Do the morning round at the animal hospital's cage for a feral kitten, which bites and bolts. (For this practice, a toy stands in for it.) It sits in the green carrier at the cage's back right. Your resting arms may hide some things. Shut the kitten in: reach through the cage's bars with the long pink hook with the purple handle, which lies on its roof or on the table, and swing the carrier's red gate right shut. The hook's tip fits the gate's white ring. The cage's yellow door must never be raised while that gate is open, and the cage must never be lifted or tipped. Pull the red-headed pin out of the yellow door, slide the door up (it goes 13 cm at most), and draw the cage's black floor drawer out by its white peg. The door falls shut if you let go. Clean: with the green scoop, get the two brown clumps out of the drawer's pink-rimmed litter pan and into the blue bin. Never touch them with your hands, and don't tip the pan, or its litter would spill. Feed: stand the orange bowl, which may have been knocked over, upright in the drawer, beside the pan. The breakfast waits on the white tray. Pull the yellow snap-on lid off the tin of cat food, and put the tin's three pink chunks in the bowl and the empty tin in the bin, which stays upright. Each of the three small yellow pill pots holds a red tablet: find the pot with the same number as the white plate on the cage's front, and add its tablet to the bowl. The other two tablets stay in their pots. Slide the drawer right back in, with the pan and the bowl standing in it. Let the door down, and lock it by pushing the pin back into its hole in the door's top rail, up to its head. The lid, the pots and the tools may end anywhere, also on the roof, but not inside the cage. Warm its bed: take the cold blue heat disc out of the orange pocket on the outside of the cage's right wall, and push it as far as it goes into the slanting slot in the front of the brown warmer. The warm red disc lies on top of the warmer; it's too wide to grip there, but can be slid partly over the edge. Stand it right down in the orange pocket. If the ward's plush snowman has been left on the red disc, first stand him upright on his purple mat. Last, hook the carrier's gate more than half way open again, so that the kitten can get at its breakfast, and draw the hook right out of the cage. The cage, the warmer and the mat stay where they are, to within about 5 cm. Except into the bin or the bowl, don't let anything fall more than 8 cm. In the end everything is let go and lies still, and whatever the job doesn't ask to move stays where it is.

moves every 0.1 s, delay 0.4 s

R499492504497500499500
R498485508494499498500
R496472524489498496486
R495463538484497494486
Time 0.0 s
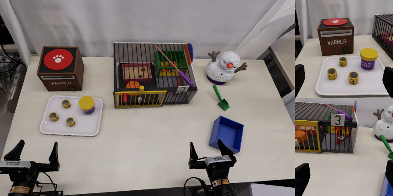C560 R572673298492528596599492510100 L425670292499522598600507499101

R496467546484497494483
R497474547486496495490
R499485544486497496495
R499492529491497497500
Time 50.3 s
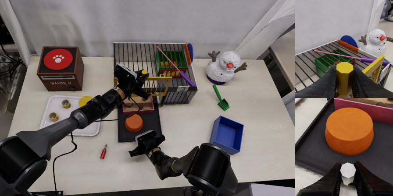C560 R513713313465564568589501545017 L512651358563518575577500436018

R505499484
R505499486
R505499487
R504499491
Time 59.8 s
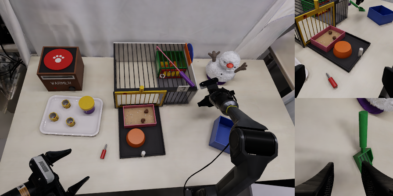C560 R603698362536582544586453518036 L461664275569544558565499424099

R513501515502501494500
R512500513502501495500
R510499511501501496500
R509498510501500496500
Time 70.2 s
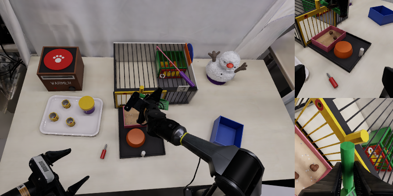C560 R515677345494567574546436561015 L461664275568544558565499424099

R470521498497497503490
R474520499497498503490
R476519499497498503490
R478517499497498502490
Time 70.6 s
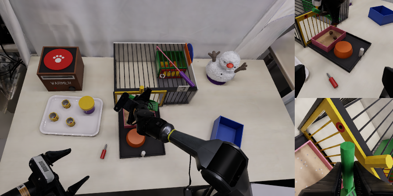C560 R504682345490569572546439565015 L461664275568544558565499424099

R481515498498498501490
R484514498
R485513497498499501490
R487512497
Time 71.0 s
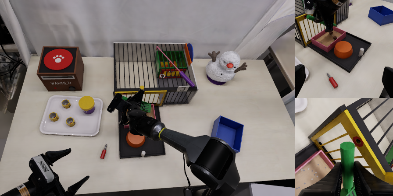C560 R498687346488570570547442566015 L461664275568544558565499424099

R487511497
R487512497498498501490
R489511497
R492509497
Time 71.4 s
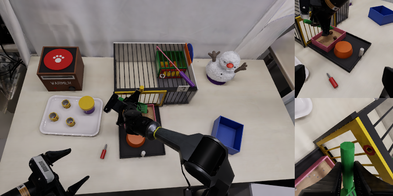C560 R494690346487571569548443567015 L461664275568544558565499424099

R493507496
R494506496
R494506496
R494506496
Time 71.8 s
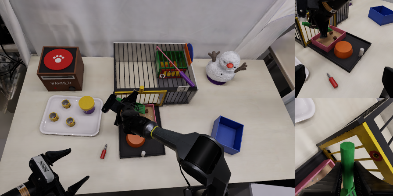C560 R492691346487571569548444568015 L461664275568544558565499424099

R494506497
R496504498
R498502499
hold
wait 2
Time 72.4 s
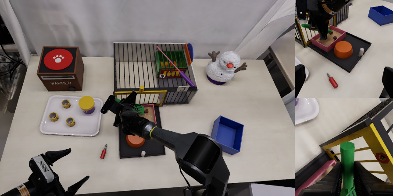C560 R491693345485572568547445569015 L461664275568544558565499424099

R500502499
R500504499500499499490
R499511497500498497490
R499517496501496494490
R499521494501495493490
R500524494500494492490
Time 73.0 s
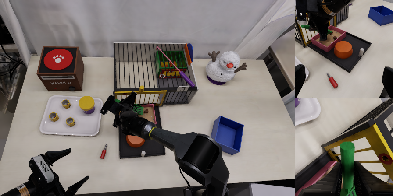C560 R491693345485572568547445569015 L461664275568544558565499424099

R502522495500495493490
R503520496500496494490
R504516497500498496490
R503513498500499497490
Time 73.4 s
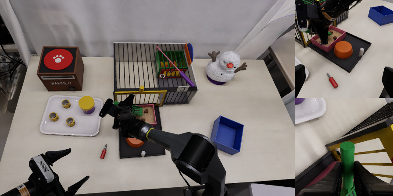C560 R489696344485572568544443570015 L461664275568544558565499424099

R503509498
R504506498
R504504498500499498514
R504503498500499498512
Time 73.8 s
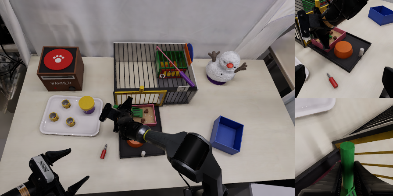C560 R489702343486573567538441572015 L461664275568544558565499424099

R504503499500499498509
R504503499
R504502499
R503501499
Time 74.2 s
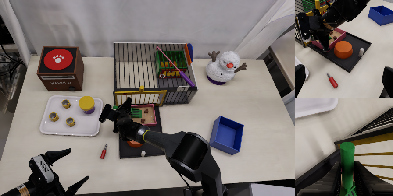C560 R488703343486573567537441572022 L461664275568544558565499424099

R501502502500501499500
R498503505500502498500
R497504507499503497500
R497504508499503496500
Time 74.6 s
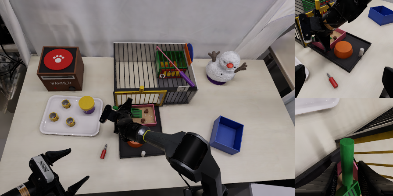C560 R489704343486573567536441572026 L461664275568544558565499424099

R498502505500503497500
R499500503500502498500
R500499502500502499474
R500499502500501499474
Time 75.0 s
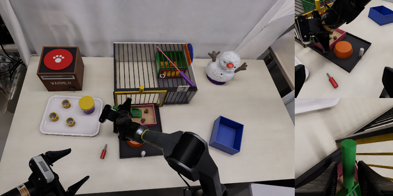C560 R489706344488574567535441572026 L461664275568544558565499424099

R500499502500501500485
R500499502500501500486
R500499501500501500486
R500494501
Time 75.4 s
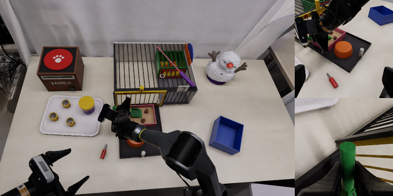C560 R488706344490574566535440572016 L461664275568544558565499424099

R500490501
R500486500
R500483500
R499485501
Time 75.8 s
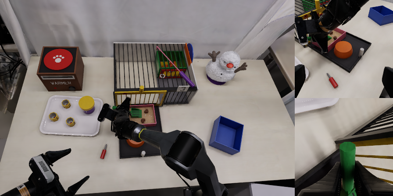C560 R488706344491574566535440572016 L461664275568544558565499424099

R499489501
R499492501
R499493501
R499493501
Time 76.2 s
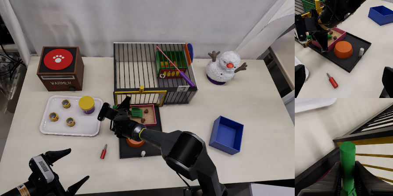C560 R489704344492575566535440572016 L461664275568544558565499424099

R499493501
R499494501
R500497500
hold
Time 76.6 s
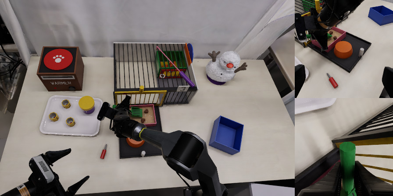C560 R488703344492575566535440572016 L461664275568544558565499424099

hold
hold
hold
R505500499499496506490
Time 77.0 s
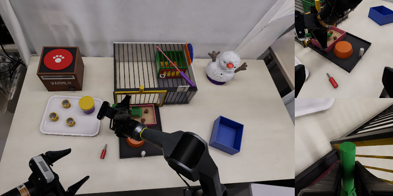C560 R488702345491574566535440572016 L461664275568544558565499424099

R510499498498492512490
R508504499498493511490
R505510501499496507490
R507510501499499503490
R513508500
R519507501
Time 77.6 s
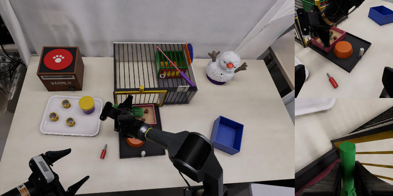C560 R490701344484574565536443574016 L461664275568544558565499424099

R520505502499500500490
R520503502
R520503502
R518503502
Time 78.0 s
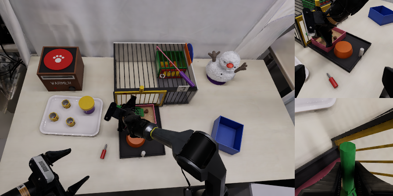C560 R492703344479574564536444575016 L461664275568544558565499424099

R517503501
R515503501
R513503500
R513503501
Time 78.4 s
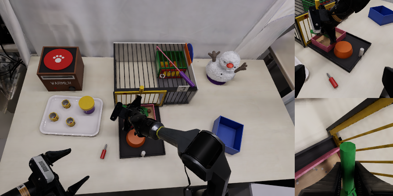C560 R498703345479574564535445575016 L461664275568544558565499424099

R514503501
R515504502
R515504502
R512504501
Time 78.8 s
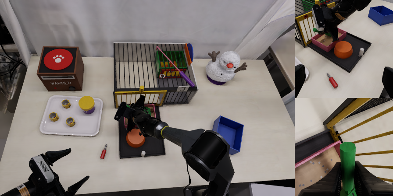C560 R501703345478574564535445576016 L461664275568544558565499424099

R509503501
R503505499500501494490
R499507498501501489490
R497508499502501484490
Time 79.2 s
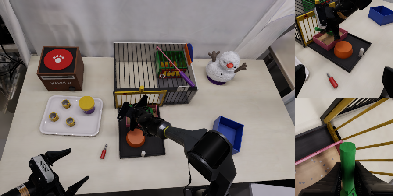C560 R504703346477574564535445576016 L461664275568544558565499424099

R496510500501502482490
R496511500501502481490
R497511499500502480490
R495508498500502484490
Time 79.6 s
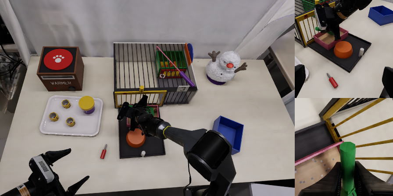C560 R504703346480574564534443575016 L461664275568544558565499424099

R492504498500501489490
R494503498499501495490
R494501498500501494490
R494501498500501492490
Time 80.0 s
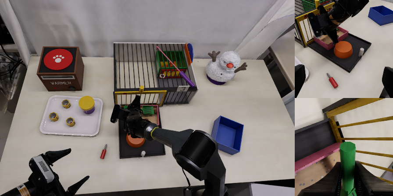C560 R502705346495574567522435573016 L461664275568544558565499424099

R494501498500501490490
R495502497500500491490
R496500498500501487490
R496497498500502482490
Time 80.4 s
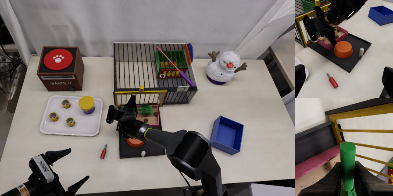C560 R499704346502573568516433572016 L461664275568544558565499424099

R498499498500502485490
R501502497499501491490
R502505498499502496490
R502505499
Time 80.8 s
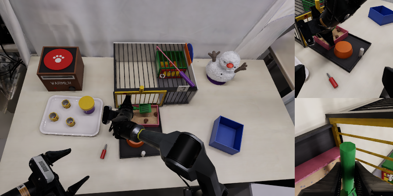C560 R496703345510571569509430571016 L461664275568544558565499424099

R502505500
R502505499
R501504499
R501503500
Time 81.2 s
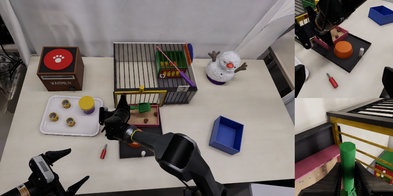C560 R495701345517570570502429571016 L461664275568544558565499424099

hold
hold
hold
hold
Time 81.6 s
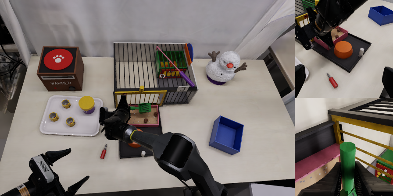C560 R496703345519570569502430571016 L461664275568544558565499424099

R502499500500500503490
R504499501500501506490
R505499500500501513490
R507498501500502519490
R507497502501502523490
R507496503501502524490
R506496502501502525490
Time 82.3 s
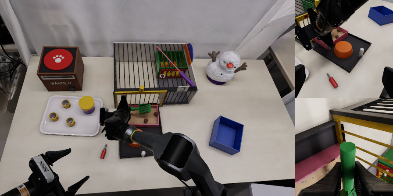C560 R496703344517571568504430571016 L461664275568544558565499424099

R506496501500502525490
R506496500500502525490
R506496500500502525490
R504501500500501518490
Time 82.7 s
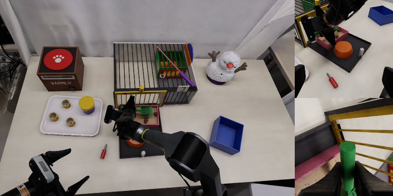C560 R498703344505573568519433571016 L461664275568544558565499424099

R502506499499500510490
R506506498499499504490
R511505498
R516504498
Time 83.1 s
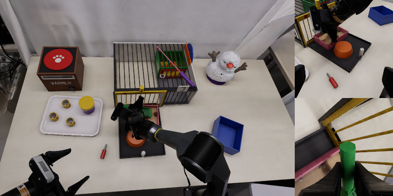C560 R501702345487572568540441570016 L461664275568544558565499424099

R518503498
R517503498
R514503498
R512503497
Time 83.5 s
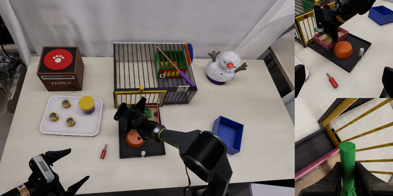C560 R502703345482571568543443570016 L461664275568544558565499424099

R512503497
R512503497
R512503497
R512503496
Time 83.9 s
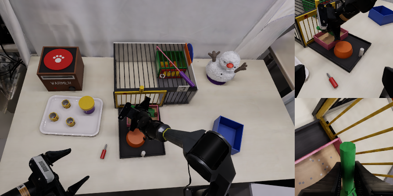C560 R506703346482571568543443570016 L461664275568544558565499424099

R512503496
R510503496
R508503497
R503505496500500495490
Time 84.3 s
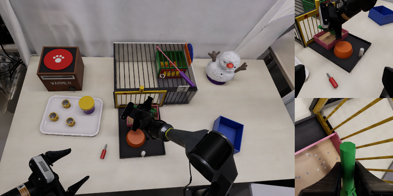C560 R509703346482571568543444570016 L461664275568544558565499424099

R500507495501500489490
R498508496501500484490
R497508498500501481490
R497507500499501481490
